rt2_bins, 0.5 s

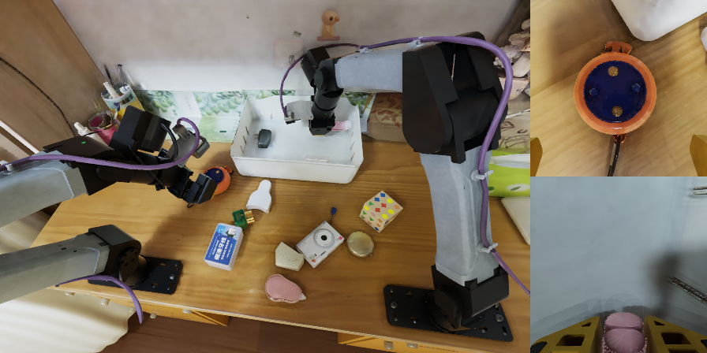R 460 -72 30, 35 10 -93, 93 9 36, 23. L 210 209 80, 48 -28 -83, -50 -87 1, 92. Camera -103 -35 543, 57 14 -81, 13 -99 -8

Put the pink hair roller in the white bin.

0 128 127 128 129 129 128 159 137 123 110 128 127 128 4
